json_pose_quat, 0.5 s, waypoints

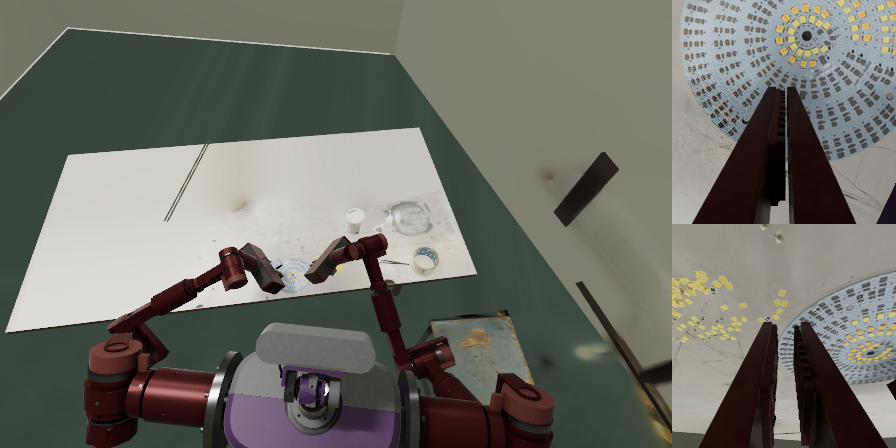R 499 72 31, 25 44 -86, -87 50 0, 7. L 449 188 23, 27 -32 -91, -77 -64 0, 0. Camera -92 -26 1171, 56 3 -83, 10 -99 3
{"right": {"position": [0.499, 0.072, 0.031], "rotation": [0.229, -0.483, 0.835, 0.133], "gripper": 0.007}, "left": {"position": [0.449, 0.188, 0.023], "rotation": [0.092, 0.884, -0.414, 0.194], "gripper": 0.000}}

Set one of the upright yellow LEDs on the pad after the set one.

{"right": {"position": [0.498, 0.071, 0.025], "rotation": [0.229, -0.483, 0.835, 0.132], "gripper": 0.006}, "left": {"position": [0.449, 0.188, 0.019], "rotation": [0.093, 0.885, -0.413, 0.195]}}
